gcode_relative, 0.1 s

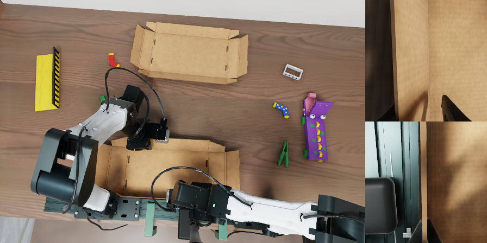R 40 -18 40, 4 22 -97, 100 1 4, 2. L 215 139 35, -15 -34 -93, -99 -1 16, 32. Camera 10 23 925, 31 1 -95, 6 -100 1

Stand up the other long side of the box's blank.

T1 G91 G1 X0.0 Y0.0 Z0.0 A0.0 B0.0 C0.3 S0.0
T2 G91 G1 X-1.0 Y-0.2 Z-0.8 A-0.1 B-1.8 C0.0 S12.8
